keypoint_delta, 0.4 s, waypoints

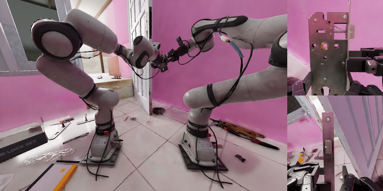R 196 -56 861, -79 48 38, 58 40 71, 50. L 170 -13 851, 58 40 71, 79 -48 -38, 68. Camera 537, -1 28 96, 100 2 0

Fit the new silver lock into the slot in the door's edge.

R497499500522515526475483470 L500500500469519515532482485
